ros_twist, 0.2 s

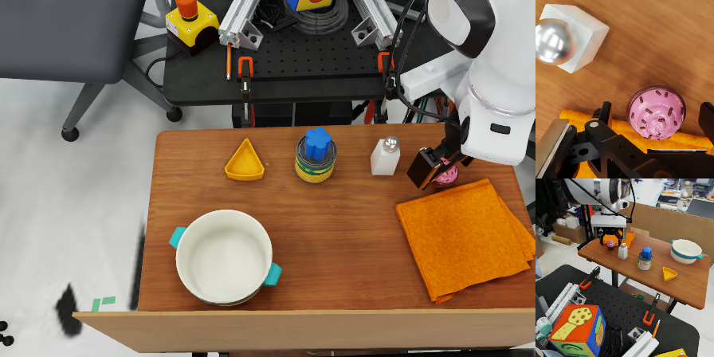R 520 205 25, 0 0 -100, -50 86 0, 80. Camera 853 -56 645, -46 -2 -89, -2 100 -2

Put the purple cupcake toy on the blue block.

twist: {linear: {x: 0.000, y: 0.000, z: 0.000}, angular: {x: 0.00, y: 0.00, z: 0.00}}
gripper: {position: 0.040}
